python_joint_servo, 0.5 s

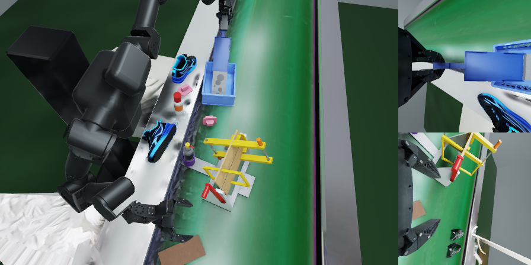R joints 24 -12 -33 -154 -2 70 43, 379 -344 225, 80 20 -57, 26 -97 2, 108. L joints -11 110 -37 -73 -7 -8 -60, 269 817 282, -6 48 -87, -99 -14 0, 18. Camera 441 -513 1197, -13 50 -86, 97 24 -1
right.servo_j([0.424, -0.213, -0.568, -2.695, -0.041, 1.228, 0.748])
right.gripper.move(0.108)
left.servo_j([-0.194, 1.922, -0.646, -1.278, -0.117, -0.132, -1.042])
left.gripper.move(0.018)

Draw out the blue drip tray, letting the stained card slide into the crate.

left.servo_j([-0.173, 1.918, -0.605, -1.207, -0.136, -0.188, -1.055])
left.gripper.move(0.000)
